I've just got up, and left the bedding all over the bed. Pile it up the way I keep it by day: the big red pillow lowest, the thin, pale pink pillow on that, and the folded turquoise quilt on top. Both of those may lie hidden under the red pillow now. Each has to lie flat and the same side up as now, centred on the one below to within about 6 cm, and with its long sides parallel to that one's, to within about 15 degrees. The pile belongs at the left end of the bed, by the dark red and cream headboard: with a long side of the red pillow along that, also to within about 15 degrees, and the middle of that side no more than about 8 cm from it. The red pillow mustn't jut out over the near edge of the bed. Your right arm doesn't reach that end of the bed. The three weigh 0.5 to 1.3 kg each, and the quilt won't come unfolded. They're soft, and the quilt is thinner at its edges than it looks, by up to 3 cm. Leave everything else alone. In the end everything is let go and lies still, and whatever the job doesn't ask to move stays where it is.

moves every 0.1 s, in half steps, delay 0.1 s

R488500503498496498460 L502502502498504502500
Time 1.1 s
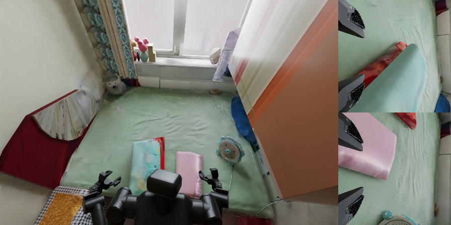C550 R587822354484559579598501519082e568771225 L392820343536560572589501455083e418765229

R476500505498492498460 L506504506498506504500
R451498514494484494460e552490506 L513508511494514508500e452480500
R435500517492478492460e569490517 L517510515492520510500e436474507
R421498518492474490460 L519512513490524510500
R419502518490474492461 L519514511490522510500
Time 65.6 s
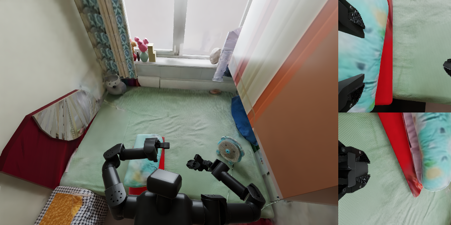C550 R549817362438571534548500588000e624732273 L481790370510599501500501400082e412729336

R526494491 L547530488e554548499
R526494491500504500500 L543540488498502502500
R533490488500506502500 L546544498500500504500
R543488488500506500500 L558554491
R526494493 L536536490
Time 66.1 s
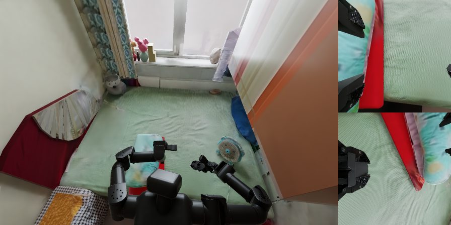C550 R558814359440571537552500585000e627725269 L494798369508600501500501400082e426740336

R524496495500504500500 L524542493498500502500
R526492493500506502500 L526558499498500504500
R534494490 L530570491
R524496491 L520570491498500502500e527526487
R516500493500502500500 L510574494498500504500e519526485
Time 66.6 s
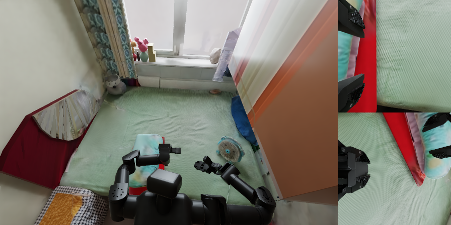C550 R565812358441571539555500584000e629718267 L500812369505600501500501400082e435748333

R512500493 L506574492
R508502494 L506554490
R504502496 L504552492498500502500
R500502496 L504562498
R500502496 L502578490498500504500
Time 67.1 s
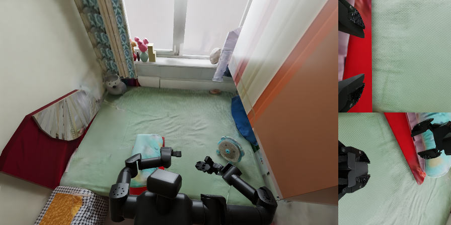C550 R567812358441571540556499583000e629716266 L501827369502600502499502400082e438754329

R500502496 L502556490
L506554492
L504562498498500500500
L501578488496500502500
L504550490
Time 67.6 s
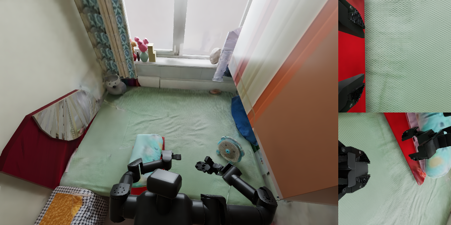C550 R567812357441571540556500583000e629716266 L500843369499600501499501400082e443760323

L502544490
L500544498500500500500
L498546490
L502538492498498500500
L504522494
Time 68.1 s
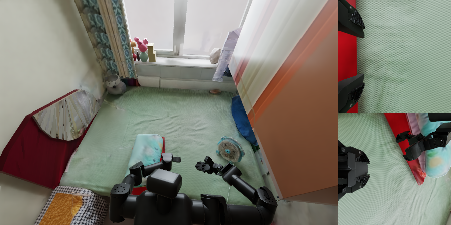C550 R567812357441571540556500583000e629716266 L499854369498600501499501400082e446764320

L502518494
L502518496
L498518494
L502514494
L502514496498500500500
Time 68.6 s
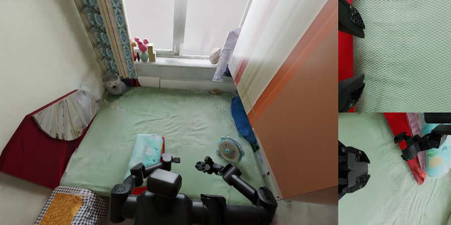C550 R567812357441571540556500583000e629716266 L499858369498600501500501400082e448765318

L502512494
L502510494
L502512496
L500510496e498494506
L504506494e498494508
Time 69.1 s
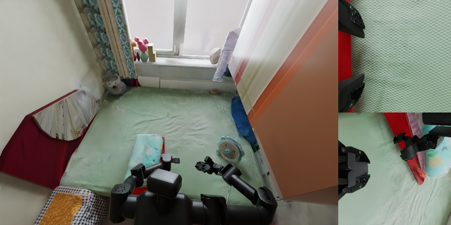C550 R567812357441571540556500583000e629716266 L498861368498600500500500400082e448765318

hold
hold
hold
hold
L500498500
L496498500
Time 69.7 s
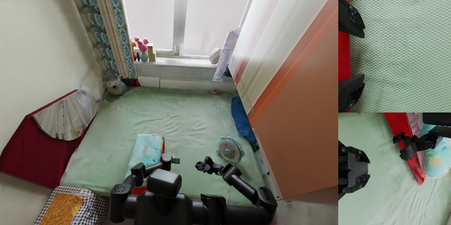C550 R567812357441571540556500583000e629716266 L498861368498600500500500400082e448764319

L488498503
L484498503500502502500
L480498503
L470498505
L460498508500500504500
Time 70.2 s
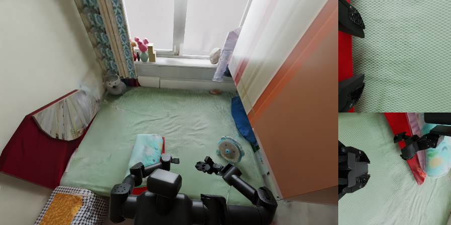C550 R567812357441571540556500583000e629716266 L497860368498600500498500400082e445764319

L452498510500500506500
L447500514502500508500
L443500517502500508500
L435500519502500508500
L427502519502500508500
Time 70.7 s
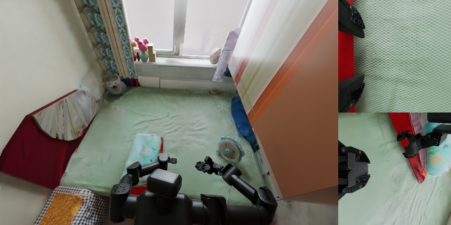C550 R567812357441571540556500583000e629716266 L490860368496600499496499400082e439764320

L421504520502502508500
L417504520502502508500
L415502522504502510500
L411500522504500510500
L411498522502502510500
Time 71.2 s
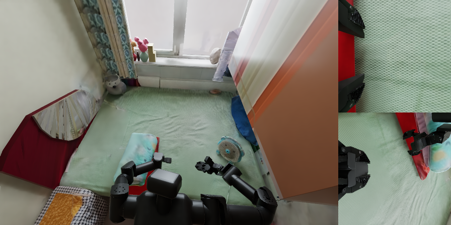C550 R567812357441571540556500583000e629716266 L475860371492600500493499400082e429762320

L411496524503502512500e456480508
L411496526503502512500
L409498526503502512500
L407500524502502510500
L405500524502502508500
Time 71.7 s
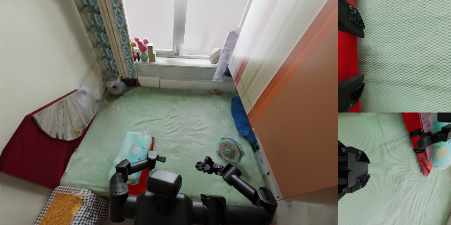C550 R567812357441571540556500583000e629716266 L459859375487599501489499401083e420758321

L403500525502500508500
L403500525502498506500
L405498524
L401498527502498506500
L399498527504498506500
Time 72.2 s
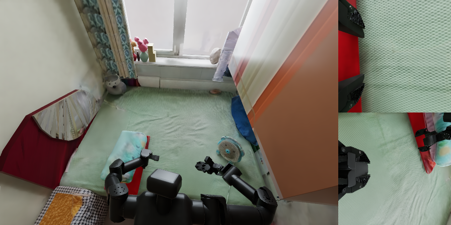C550 R567812357441571540556500583000e629716266 L443859379486599501486499401083e411755320

L397498527504496506500e465490484
L397498527502496506500
L397500525502496506500
L397500525502494506500
L395498527502492506500
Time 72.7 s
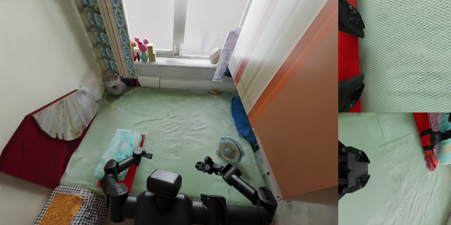C550 R567812357441571540556500583000e629716266 L427858385486599502484500401083e405752318

L395498527502492508500
L395496527502492508500
L397494525504494506500
L395492523506494506500
L395490523508492506500
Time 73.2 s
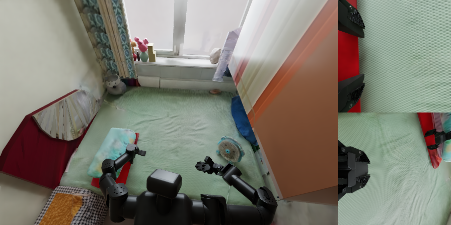C550 R567812357441571540556500583000e629716266 L411858391486599503487501401083e402749319

L397488521508492506500
L424492512506494506500
L428492509506494506500
L432492509506496504500
L426490509506494506500
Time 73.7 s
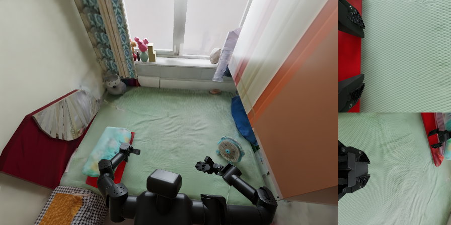C550 R567812357441571540556500583000e629716266 L398857396487599508489507401083e399747318

L434492505504494508500
L444494503502496506500
L450494504502496504500
L446492505504496506500e494504492
L452494504504496506500e494504490
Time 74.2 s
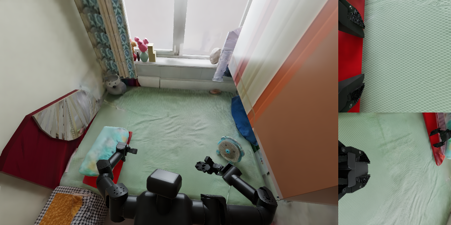C550 R567812357441571540556500583000e629716266 L391855398486598511490509401083e398746318

L460496500502496504500
L462498498502496504500
L462498498502496504500
L458496500502496504500
L456496498502496506500
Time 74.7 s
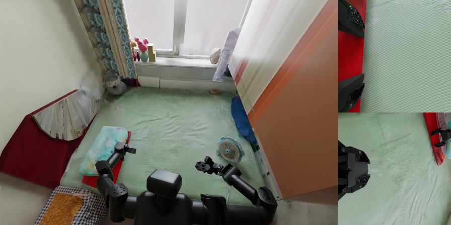C550 R567812357441571540556500583000e629716266 L388855399487598512490511401083e398747318

L456496498502496506500
L462498496500496506500
L466498494500496506500
L468498493500496506500
L472498493
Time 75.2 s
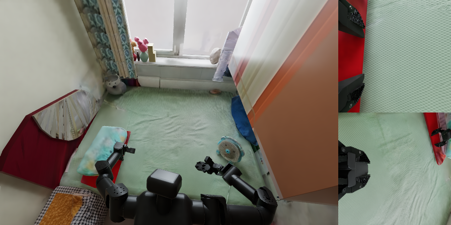C550 R567812357441571540556500583000e629716266 L386854399486598513491512401083e398746318

L472498493
L472498493
L472500493
L472500493
L478500493
L484500493500498504500
L493504484
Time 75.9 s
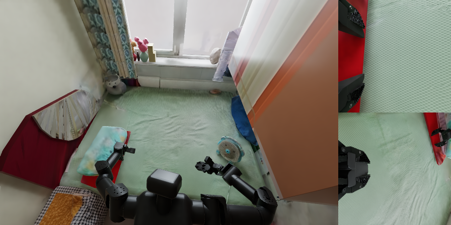C550 R567812357441571540556500583000e629716266 L386854399486598514491512401083e397747317

L501510478498500502500
L502522466
L504528458
L496528456
L488526459498498502500
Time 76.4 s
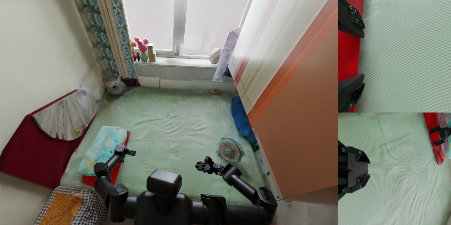C550 R567812357441571540556500583000e629716266 L387858394485598513491512401083e395747314

L479516471500498504478
L475510481500498504478
L463502490502498504481
L451498490502498506488
L442490493502496506500
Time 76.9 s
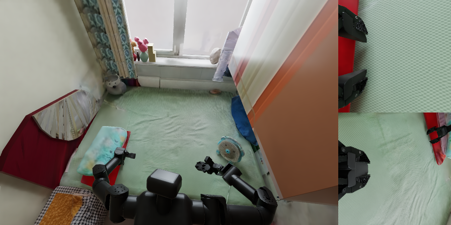C550 R567812357441571540556500583000e629716266 L387860390485598515490514401064e392748310

L432488495502496508500
L424484500504496510500
L420480502504496510500
L416478504506494510500
L412476508509494512500
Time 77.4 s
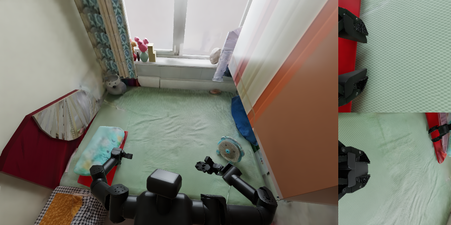C550 R567812357441571540556500583000e629716266 L378859390483597518489516402062e390746309

L408476510513494513480
L408476510513496513480
L406478508513496513484
L406478508515494515492
L406480508515494515478e491504484
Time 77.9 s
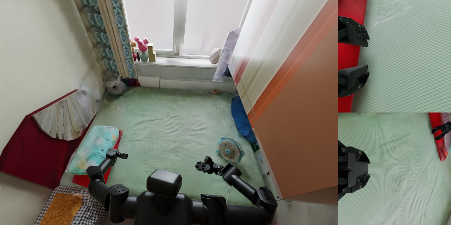C550 R567812357441571540556500583000e629716266 L365855394477593528488526404044e388745307

L406480508515494515479
L410482506515492513484
L422488500511494512492
L440492495506494510500
L446492495504494508500
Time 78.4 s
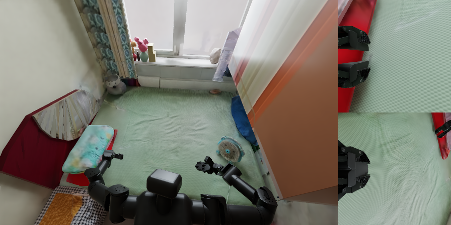C550 R567812357441571540556500583000e629716266 L350852398470587538488536408025e387746306

L452494496504496506500
L450492496504496508500
L452490494502496508500
L458490494502496506500
L460490496502496506500
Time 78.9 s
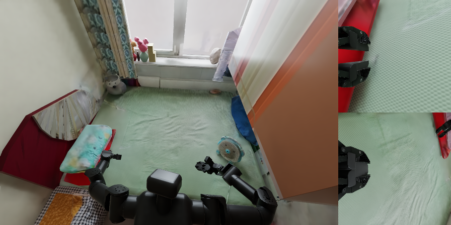C550 R567812357441571540556500583000e629716266 L346852399468585541488540409024e388746307

L462490496500496506500
L462490496500496506500
L466492496500496506500
L464492494502496506500
L462490494502496506500
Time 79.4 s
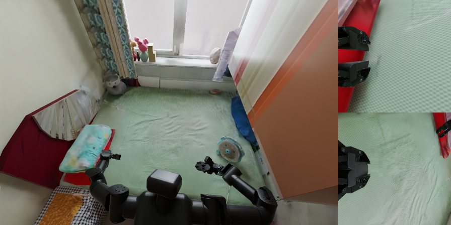C550 R567812357441571540556500583000e629716266 L344852400467585542488540409024e389747308

L462488492500496506500
L464488492500494506500
L464488492500494506500
L464488492500494506500
L464488492500494506500
L464488492500494506500
L464488492500496506500
L464488492500496506500
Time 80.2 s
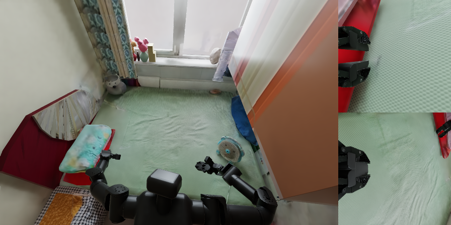C550 R567812357441571540556500583000e629716266 L344852400468585542488541410024e389747308

L473488489500494506500
L483486487500494506500
L505486476500496504500
L522486467
L526494447494498500477
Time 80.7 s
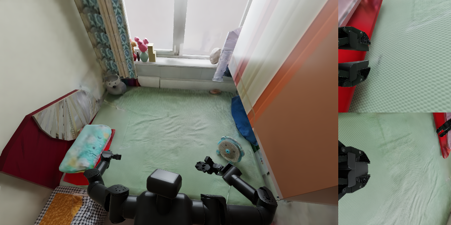C550 R567812357441571540556500583000e629716266 L345850397465583542489541409023e386745304

L527502431492500496477
L515502437492500496484
L505500434492500496500
L505498430492500494500
L498500420492498496500
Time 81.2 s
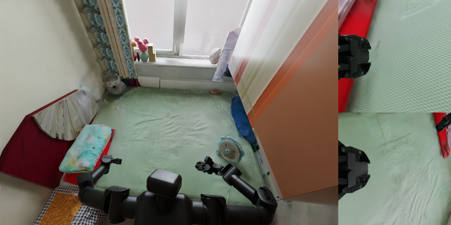C550 R567812357441571540556500583000e629716266 L349849383467587537490536407000e377739294

L497500444494498498500
L503502444492500496500
L503500434492500494500
L498500422492500496500
L499502442494500498500
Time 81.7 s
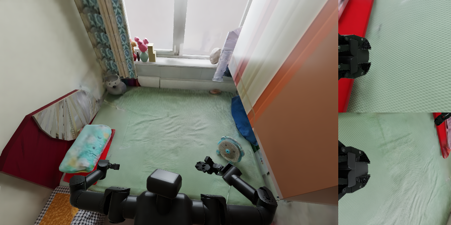C550 R567812357441571540556500583000e629716266 L350848367470590532492531405000e372730287

L503504440492500496500
L503502432492498496500
L498500418490498496500
L501502440492500496500
L499502440492500496500
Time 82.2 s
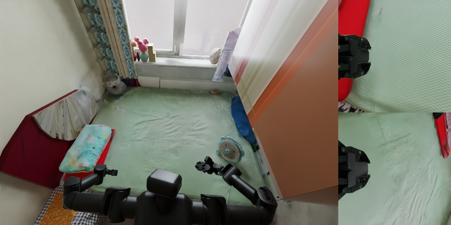C550 R567812357441571540556500583000e629716266 L350848352472593526494525403000e368721283

L505502432492500496500
L502502418490500496500
L501502440492500496500
L497502440492500496500
L499500432492500496500
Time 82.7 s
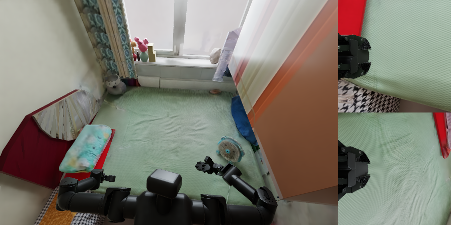C550 R567812357441571540556500583000e629716266 L350848337475595520495520402000e367714280

L496502416490498496500
L499502446494500496500
L486504451
L473504443496500498500
L467506433494498500500e500480508
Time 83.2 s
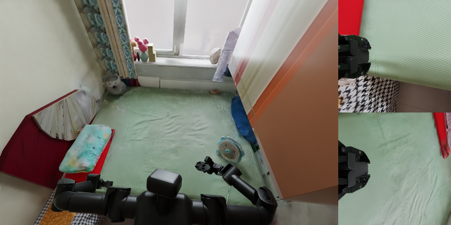C550 R567812357441571540556500583000e629716266 L349848324478596517496516401000e366708279

L458506448e500488510
L448510452
L454506466
L455506482
L454508496
